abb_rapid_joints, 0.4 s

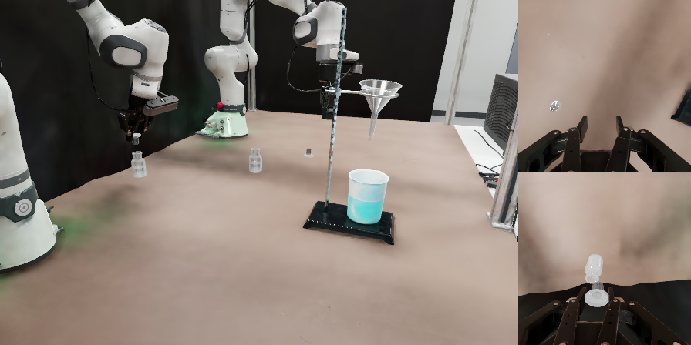R joints 62 -4 25 -147 40 138 63, -47 -82 147, -40 6 -92, -14 -99 0, 38. L joints -30 7 0 -125 -6 138 -52, 497 241 192, 5 -12 -99, 44 -89 13, 50. Camera 712 -914 430, -35 87 -36, 93 37 0
T_ROB_R: MoveAbsJ [62.4,-4.3,25.2,-146.9,39.8,138.0,62.6], vmax, fine, tool0;
T_ROB_R: g_MoveTo 38.5;
T_ROB_L: MoveAbsJ [-29.5,6.9,-0.2,-125.4,-6.0,137.6,-51.7], vmax, fine, tool0;
T_ROB_L: g_MoveTo 49.7;

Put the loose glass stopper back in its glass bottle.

T_ROB_R: MoveAbsJ [63.5,3.6,27.0,-143.4,39.9,143.3,64.6], vmax, fine, tool0;
T_ROB_R: g_MoveTo 0.2;
T_ROB_L: MoveAbsJ [-27.1,0.6,1.4,-143.8,-1.2,146.2,-46.2], vmax, fine, tool0;
T_ROB_L: g_MoveTo 50.2;
